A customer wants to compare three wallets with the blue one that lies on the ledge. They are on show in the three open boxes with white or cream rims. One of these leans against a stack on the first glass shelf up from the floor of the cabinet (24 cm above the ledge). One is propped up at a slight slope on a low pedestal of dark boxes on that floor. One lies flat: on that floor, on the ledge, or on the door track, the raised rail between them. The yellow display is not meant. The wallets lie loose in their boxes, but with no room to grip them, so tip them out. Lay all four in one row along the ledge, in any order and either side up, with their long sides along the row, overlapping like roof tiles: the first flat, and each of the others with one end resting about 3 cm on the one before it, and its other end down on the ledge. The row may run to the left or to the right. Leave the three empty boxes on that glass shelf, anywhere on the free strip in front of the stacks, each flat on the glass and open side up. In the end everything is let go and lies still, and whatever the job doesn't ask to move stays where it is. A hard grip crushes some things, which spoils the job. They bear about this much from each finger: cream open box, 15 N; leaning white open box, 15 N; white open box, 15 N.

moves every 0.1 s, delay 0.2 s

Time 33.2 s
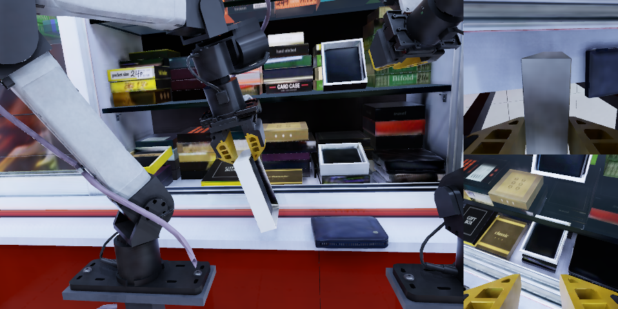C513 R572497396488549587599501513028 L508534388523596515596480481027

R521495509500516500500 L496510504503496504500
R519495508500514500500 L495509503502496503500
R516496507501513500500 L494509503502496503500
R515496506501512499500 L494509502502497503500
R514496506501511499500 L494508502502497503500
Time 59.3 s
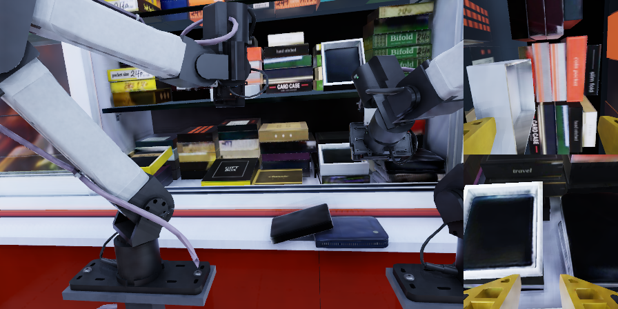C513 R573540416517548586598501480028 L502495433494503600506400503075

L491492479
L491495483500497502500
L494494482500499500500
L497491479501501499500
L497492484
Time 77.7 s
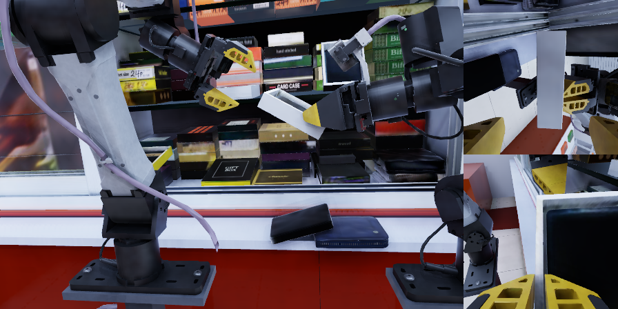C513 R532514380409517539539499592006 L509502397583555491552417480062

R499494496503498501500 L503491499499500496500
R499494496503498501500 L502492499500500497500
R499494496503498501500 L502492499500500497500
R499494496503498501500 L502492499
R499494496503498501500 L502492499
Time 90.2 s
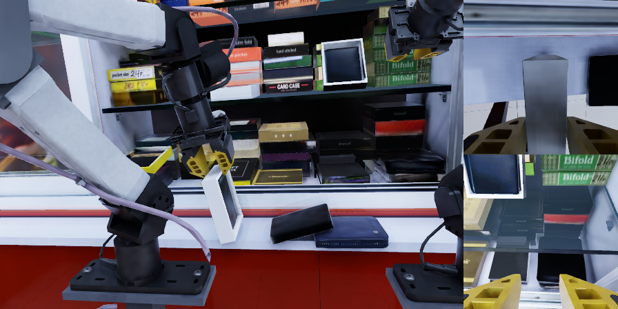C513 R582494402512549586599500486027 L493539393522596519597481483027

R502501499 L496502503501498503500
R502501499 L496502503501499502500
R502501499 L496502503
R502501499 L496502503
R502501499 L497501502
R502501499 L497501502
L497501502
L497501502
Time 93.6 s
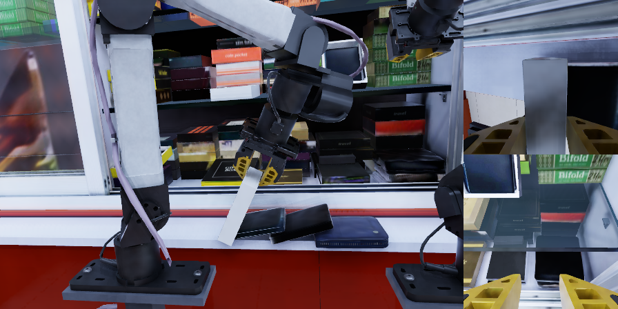C513 R583494402514550586599500484027 L507542392464588531589542484027

L463464496493503486500
L465468495494502488500
L468473494495501490500
L478485492495502496500
L487493492495503500500
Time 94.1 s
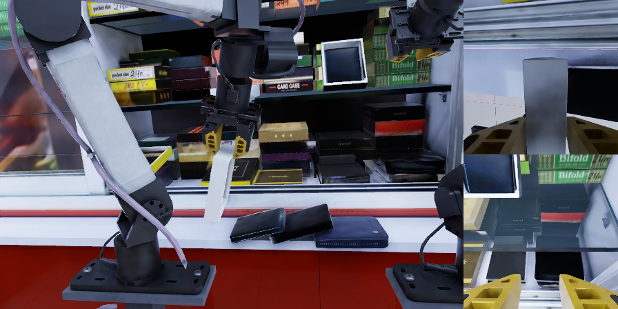C513 R583494402514550586599500484027 L496529395485594530597519487027

L494498492495504502500
L495499493496502503500
L495498494497501503500
L495498494497501502500
L495498494497501502500
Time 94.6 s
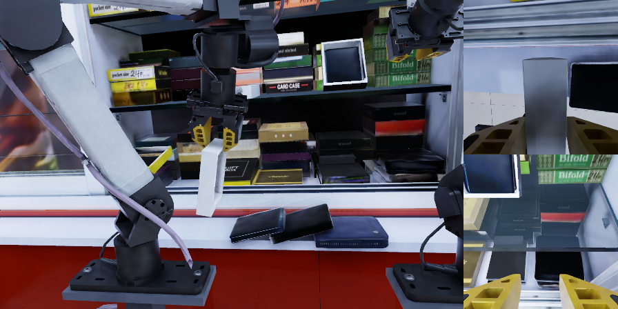C513 R583494402514550586599500484027 L494527394488595529597517484027

L495498494497501502500
L495498494497501502500
L495498494497501502500
L496498495498500502500
L496498496
L497498496
L497498497
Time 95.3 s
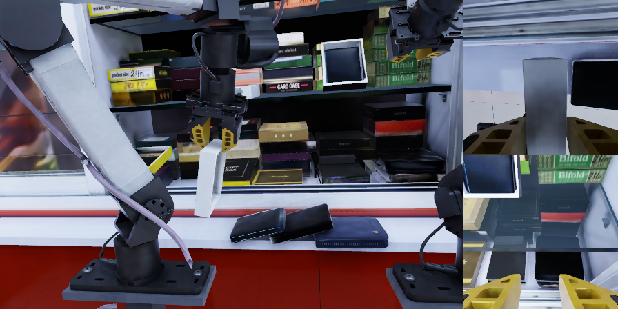C513 R583494402514550586599500484027 L493528394487595528597518484027

L497498497
L497498497
L497498497
L497498497
L497498497
L497498497
L497498497
L498498497
L499498498
L500498499
L500498500
L501498500
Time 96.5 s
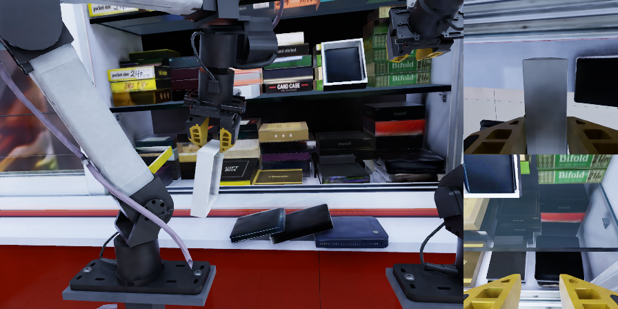C513 R583494402514550586599500484027 L492527393486595527597519483027

hold
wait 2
R500491508507503498500 L499496500501499498500
R501482517514507497500 L496493500503497496500
R491481526521508497500 L492486501506494492500
R485487531525509498500 L488480502510491488500
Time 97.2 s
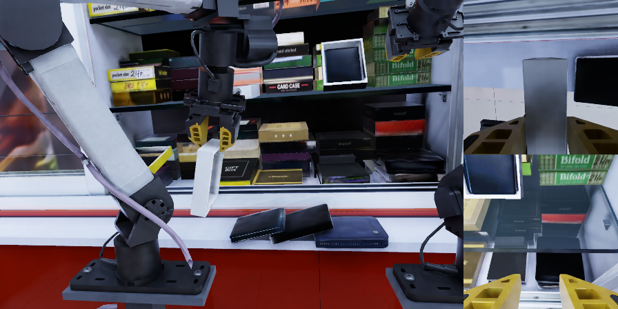C513 R581492403514545588599499485027 L492527393486595527597519483027

R490495524519509499500 L490483502508492490500
R488493519520510500500 L489482503509491489500
R483489517522510501500 L488482504510490489500
R484493512518507501500 L490485505510491490500
R483497510517508501500 L489482505512490488500
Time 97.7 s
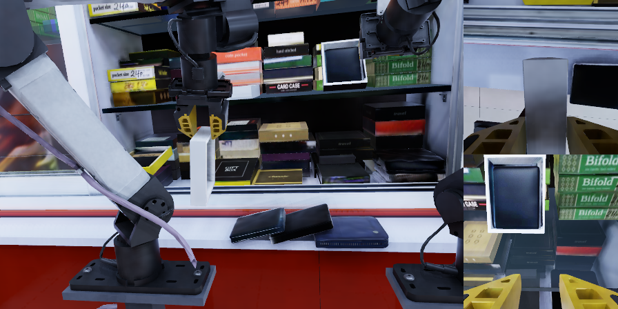C513 R571490412515524596599500485027 L488521392496594535600506493027

R482496507518509501500 L487480507514489487500
R473499502518507500500 L485477509516486485500
R471501500516506500500 L485475510518486483500
R479501504513504500500 L487475512518485483500
R483501508511502500500 L489475513518485482500
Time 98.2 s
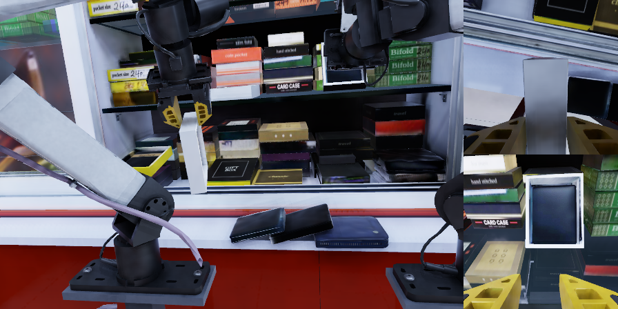C513 R558492415514508599599501486027 L483515392507588546600491503027

R495500522508501500500 L490475514518485482500
R502500533505501500500 L490474514520485482500
R509501541503501499500 L491474514520486482500
R510498543502500500500 L492475515519486483500
R505492531503498501500 L495482514515488487500
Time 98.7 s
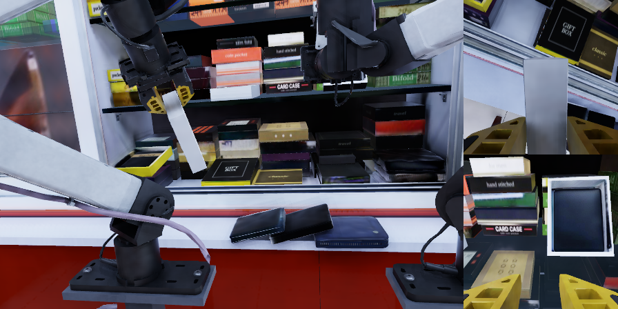C513 R553496425517501598598499483027 L477506392516574565593466516027

R506491527503499501500 L496482514515489487500
R509495526502501500500 L495480514516488485500
R509497520 L493475515519486482500
R506499511 L492471516520485481500
R502497503 L494470518520485480500
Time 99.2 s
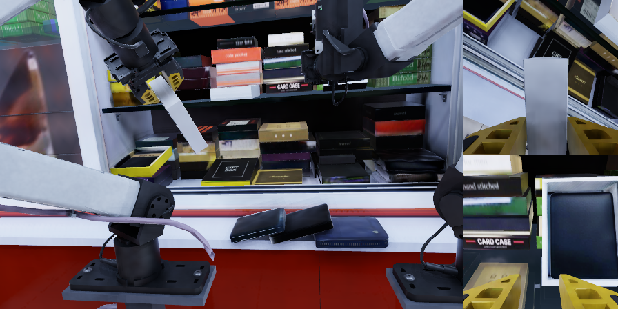C513 R555495436519500598598499481027 L473501394516562576585451522027

R502495501 L495469520520485480500
R503496501 L495468521520485479500
R503497501 L495466521521485479500
R503497501 L496465522521486478500
R503497501 L496464522522487477500
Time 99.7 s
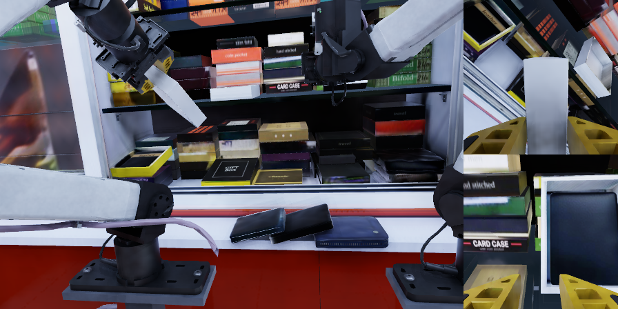C513 R556495438519500598598499481027 L470493398511543590566430525027

R503497501 L497464523522487476500
R503497501 L499464522522489476500
R503497501 L503465524523492475500
R503498501 L502466525523491474500
R502499500 L502470529523491473500
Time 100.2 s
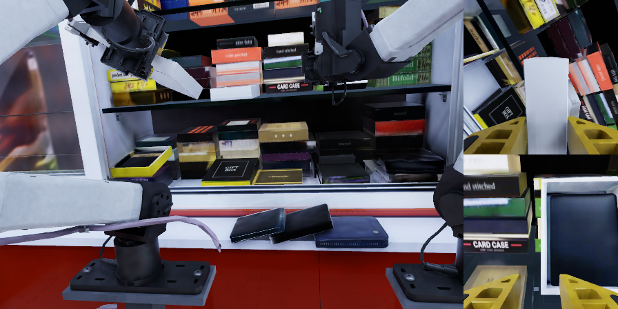C513 R556495438519500598598499481027 L469486405504525597545413521027

L502472532524491472500
L503481538523492472500
L504489543521493473500
L503487532517495479500
L503492528515497483500
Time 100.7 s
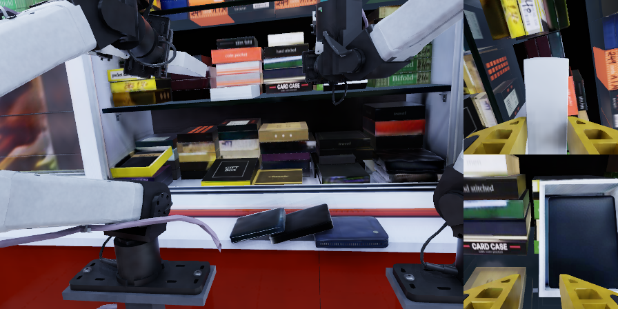C513 R556495438519499598598499481027 L470486415499510599520403510027

L502496525515497485500
L500504524513497487500
L501514523509498490500
L500512518509499492500
L500508513510499494500
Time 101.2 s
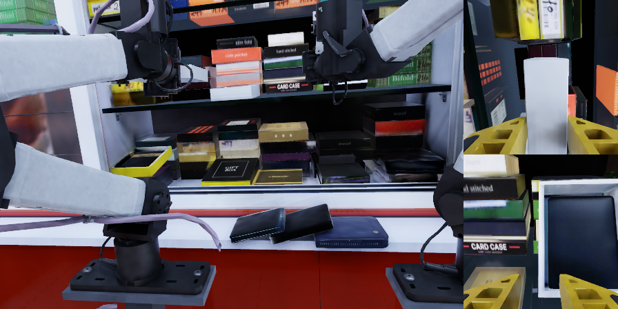C513 R556495438519499598598499481027 L470494428492506600505400507027

L502506509509500495500
L502502507509501496500
L501501506508501497500
L501500505508501497500
L502497503507501497500
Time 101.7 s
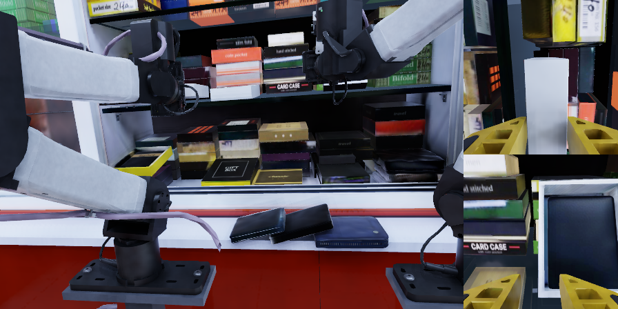C513 R556495438519499598598499481027 L470502432491506599502400506027

L502496502507501498500
L502499502505501498500
L502502503504501498500
L502503503504501499500
L501506503503501499500
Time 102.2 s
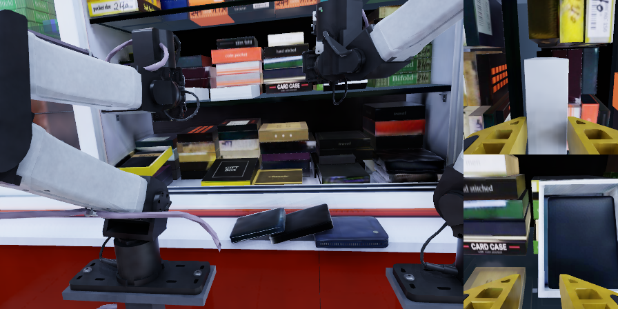C513 R556495438519499598598499481027 L470504432491504599501400505027

L501505502503501499500
L501504502
L501504501
L501504501
L501504501
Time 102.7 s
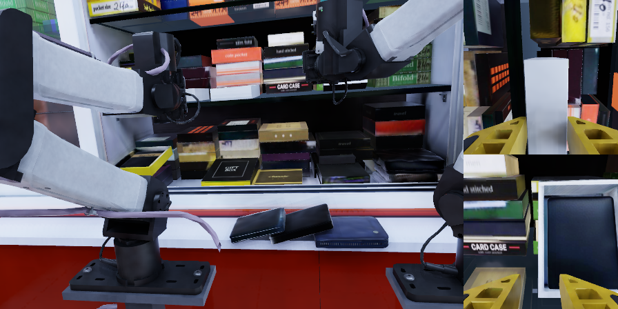C513 R556495438519499598598499481027 L470504433491503600501400503027

L501503501
L501503501
L501503501
L501503501
L501503501
L501502501
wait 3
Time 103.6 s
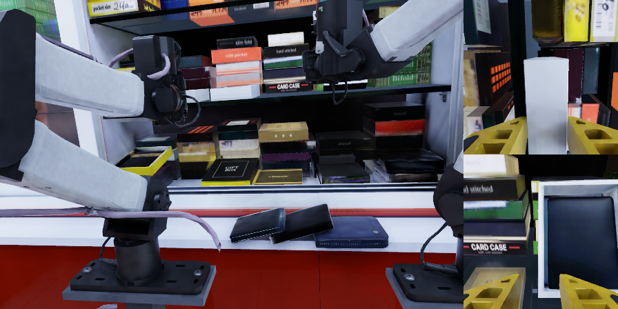C513 R556495438519499598598499481027 L471505433491502600500400502027

hold
L500500500500500500540
L500500500500500500540
L500499500500500500531
L500498499501500500510
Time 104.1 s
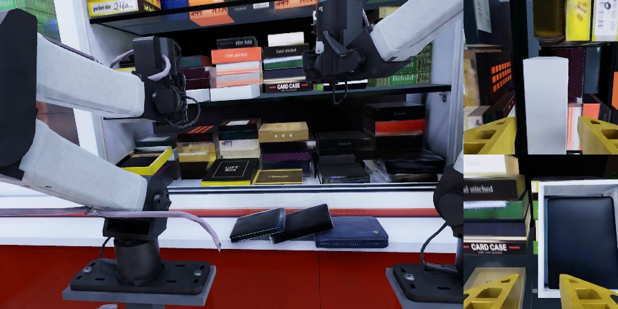C513 R556495438519499598598499481027 L471506433492502600500400502055

L500498499501500500505
hold
L499497500
L499496500
L498501495499499501500
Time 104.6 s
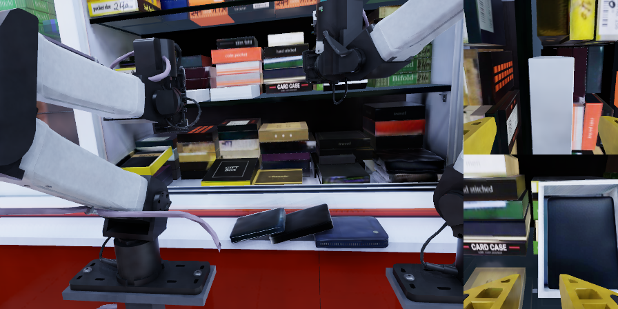C513 R556495438519499598598499481027 L471506433492503600501400503075

L497506490496499502500
L496502482496499502500
L494498476497499501500
L496486477
L497476481499499501500
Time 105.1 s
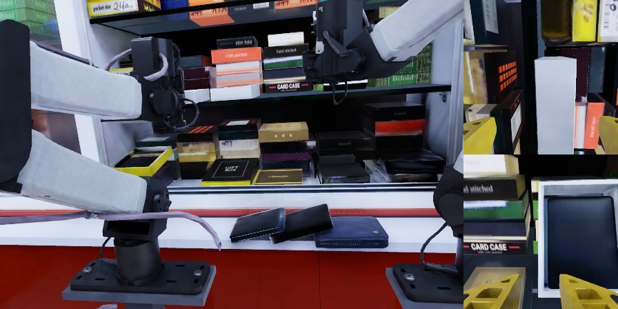C513 R556495438519499598598499481027 L470506430492504600501400504075

L498467488500499500500
L497460490503498499500
L496470493502498500500
L497482495
L497493497
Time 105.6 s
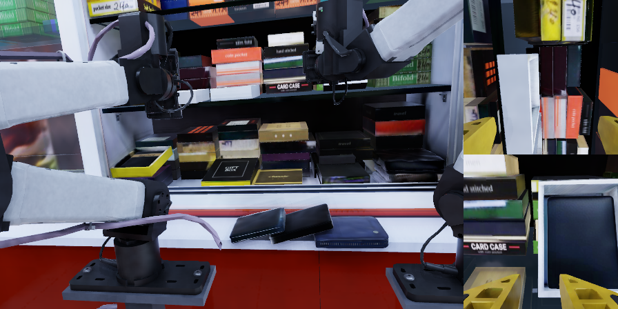C513 R556495438519499598598499481027 L470497425493502600500400502075

L497496498
L497494498
L498492498
L498492498
L497492498
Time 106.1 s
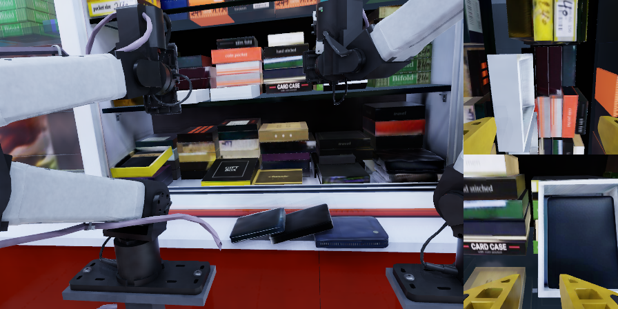C513 R556495438519499598598499481027 L470496425493504600501400504075

L497491498
L498491498
L498491498
L498491498
L497491498
L497491498
L497491497
L498491497
L498491498
L497491498
L497490498
L497491497
L498490497
L498491497
L497490498
L497490498
L497490498
L499487501503499499500
L501483504504499499500
L503481511505500499500
L503478516506499498500
L504476520507499498500
L503473521508499498500
L503474521508499498500
L502474521508500498500
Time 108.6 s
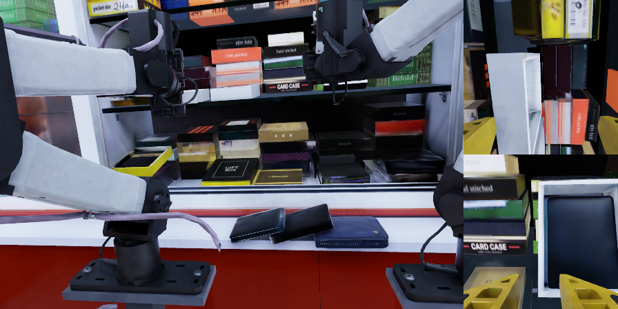C513 R556495438519499598598499481027 L472499432492507599502400507075

L502477516506500498500
L501480512504499499500
L499482500503499499500
L497483493501499500500
L495479483
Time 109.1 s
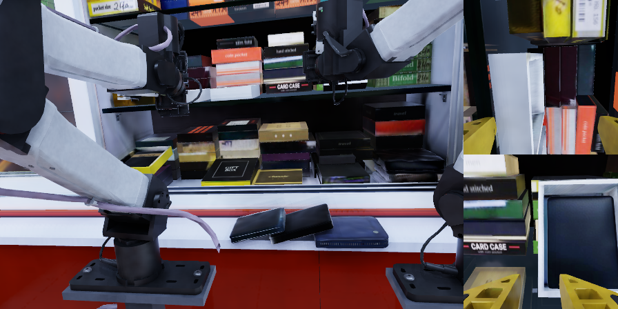C513 R556495438519499598598499481027 L472499437492508599502400509075

L494477476
L494476473503499500500
L495481479
L496479479503499499500
L495476476504499499500
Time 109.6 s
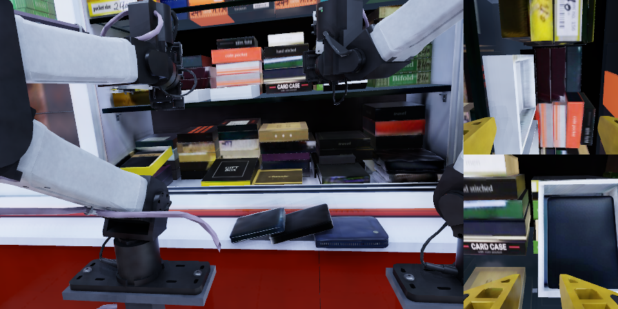C513 R556495438519499598598499481027 L471494431492506599502400506075

L496476479505499499500
L495480486504499499500
L496488494
L497493497
L498492497
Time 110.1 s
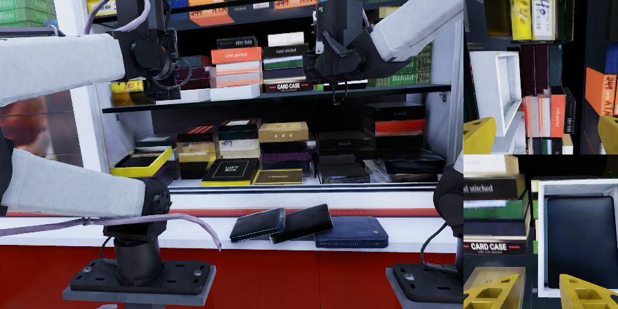C513 R556495438519499598598499481027 L470490425493502600500400502075

L498491497
L498491497
L498490497
L498490497
L498490497
L498490497
L498490497
L498491497
L498494498
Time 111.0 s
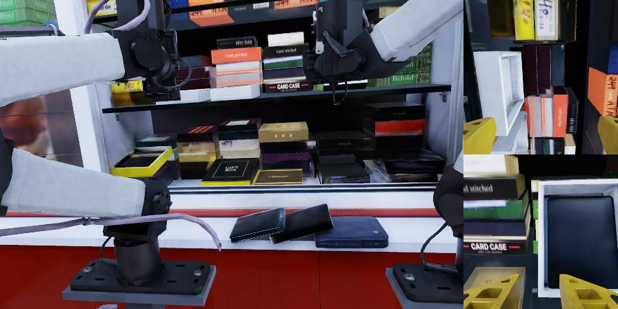C513 R556495438519499598598499481028 L470489425493503600501400503075

L498498499
L498500499
L498499499
L498499499
L498499499
L499499499
L499499499
L499499499
L498499499
L498499499
L498499499
R499496504502499501500 L498498499
R499493509504498501500 L498498499
R501494517505498500500 L498498499
R500497522504498499500 L499498499
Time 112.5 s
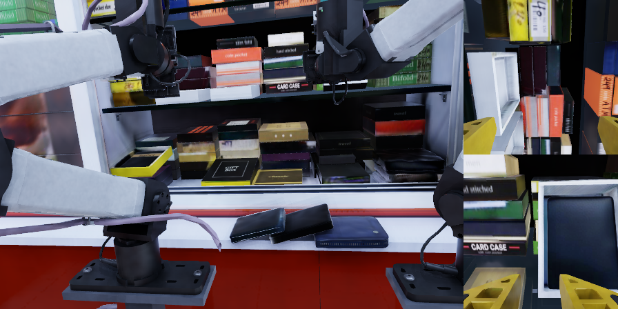C513 R557494438519499598598500481028 L470488424493502600500400502075

R498498521502498499500 L499498499
R497494519503498500500 L499498499
R498488517504499501500 L498498499
R499488516503499501500 L498498499
R499491515 L498498499
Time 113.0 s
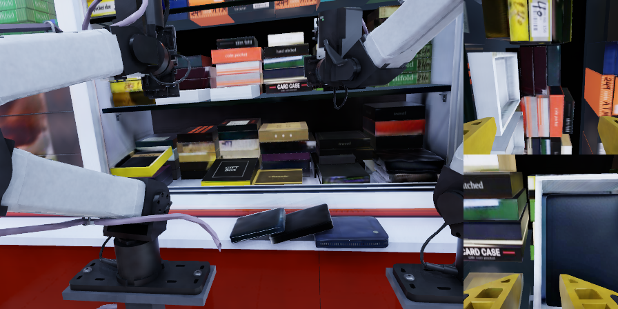C513 R558496445518497598598499482028 L470488424493502600500400502075

R498492512 L499498499
R498494512501500500500 L499498499
R498494512 L499498499
R499494513 L499498499
R500494510 L499498499
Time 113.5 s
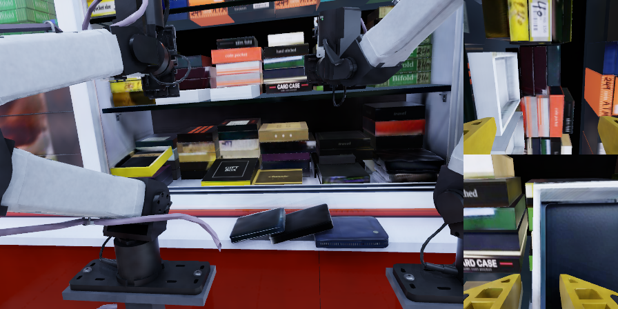C513 R559495448519497598598500481028 L470488424493502600500400502075

R499494508 L498498499
R498494506 L498498499
R498494506 L498498499
R498494506 L499498499
R498494506 L499498499
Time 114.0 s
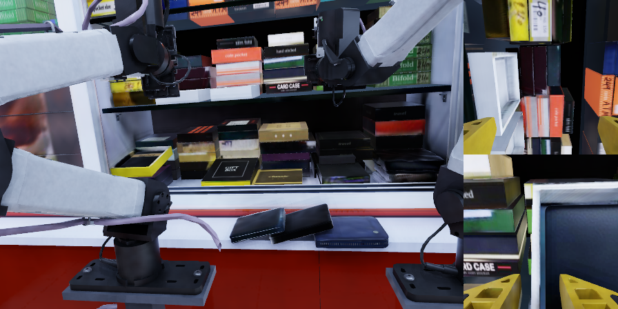C513 R559495449519497598598500481028 L470488424493502600500400502075

R498494506 L499498499
R498495505 L499498499
R499498503 L499498499
L499498499
L498498499
L498498499
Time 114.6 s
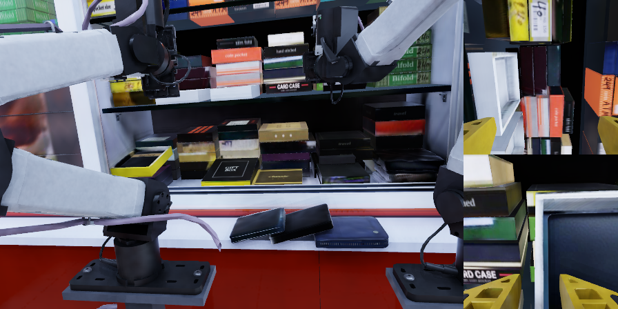C513 R559494451519495598598500481028 L470488424493502600500400502075

L498498499
L499498499
L499498499
L499498499
L498498499
L498498499
L499498499
L500498499
L499498499
L499498499
L499498499
L499498499
L499498499
R500500499500500500479 L499498499
R499500500500500500479 L499498499
R500500500500500500490 L499498499
R500500499 L499498499
L499498499
L499498499
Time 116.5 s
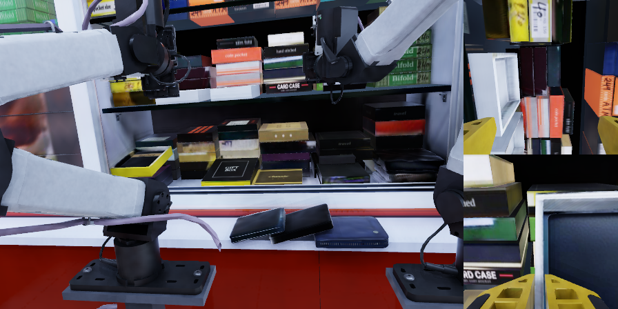C513 R559494451519495598598500481006 L470488424493502600500400502075

L499498499
L499498499
L499498499
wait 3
R500500497499501500500 L506502499498504502486
R500500495 L513505499496509505486
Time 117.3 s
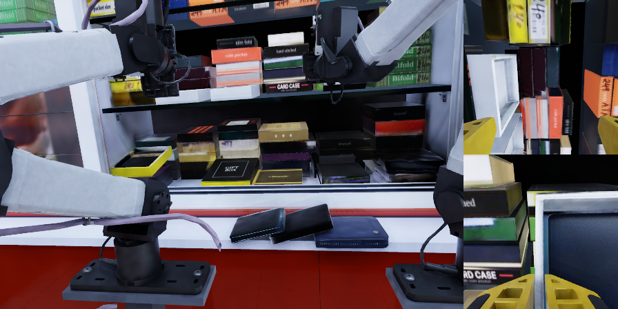C513 R559494451519495598598500481006 L470488424492502600500400502075

R500498487499502499500 L522506497494516508492
R501496480498502499500 L528507495493521510500
R500495467498503499500 L533507493492524511500
R499496457499503499500 L533507491491525512500
R497501453498502498500 L534508490491526512500
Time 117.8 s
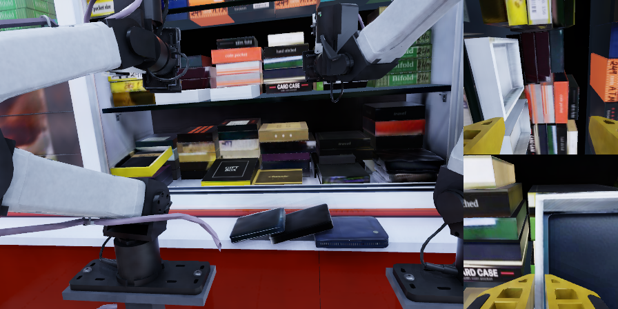C513 R558492448519496598598500481006 L474488423504506600507400506062

R496505453497502498500 L533511490490526512500
R499507466497502497500 L527513493492521510500
R495508469496497495500 L527514491492521510500
R489509468495491493500 L528513489492523510500
R483509464494484492500 L529510487492525511500
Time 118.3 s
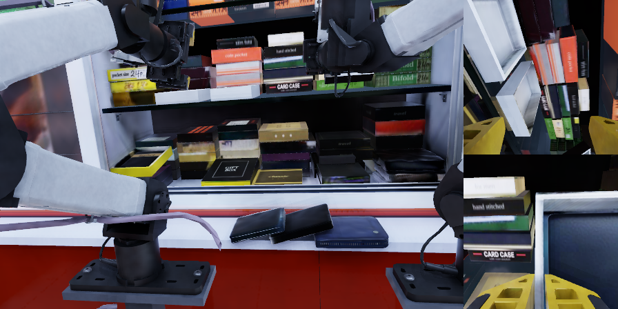C513 R555489431516495598599500484006 L484488419529517594523403511062

R481507464494479492500 L529510486492526511500
R480513468493477491500 L529512484492528511500
R476522470492474490500 L529514482492528511500
R473532470490473489500 L527514481492529511500
R472536470490472490500 L527513479493529510500
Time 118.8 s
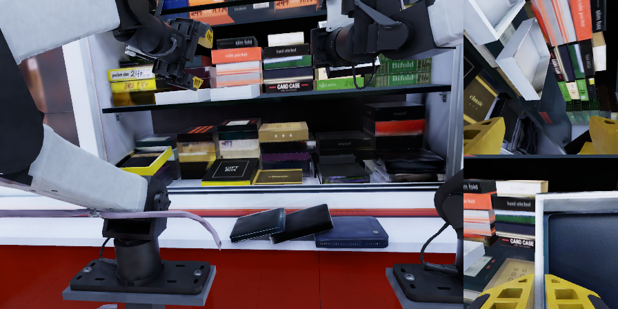C513 R550487418494496600600494506006 L492490415550530581538408511062

R472537469490471491500 L524513479493529509500
R473538468490471491500 L523514478493529509500
R474540467490471492500 L521514478494529508500
R475542466490472492500 L520514477494529507500
R477544466490472492500 L517514476494529506500
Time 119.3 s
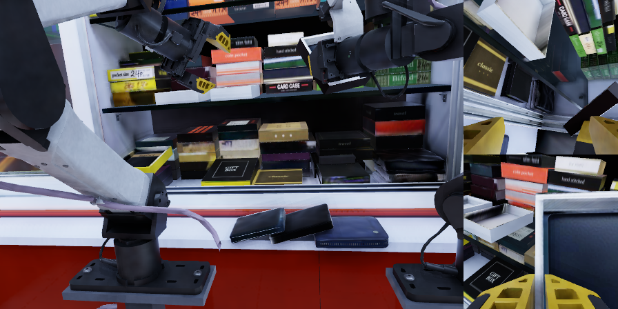C513 R543495407464505593593488536006 L499492410567543561551414505062

R478543465490472493500 L516513476494529506500
R478543466490472494500 L514513476495529505500
R478541466490473495500 L513513476495529504500
R483530474493479496500 L510510479496522502500
R484524475494481497500 L509508479496521501500
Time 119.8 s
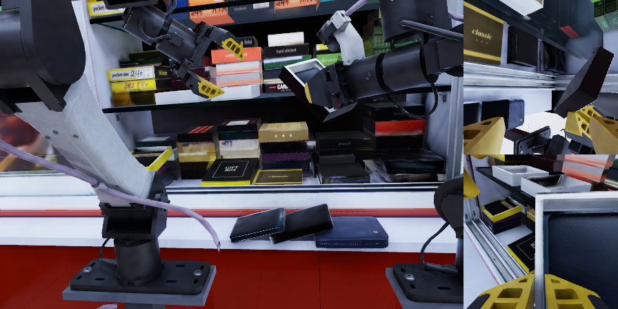C513 R536507395438517576575487565006 L504497405577554535560420492062

R486519477495482499500 L508507480496520500500
R487518478496483499500 L507504481496519500500
R488516480496484499500 L507505483495518499500
R489512482497485500500 L507505483495517499500
R490509484497487500500 L507504484495515498500
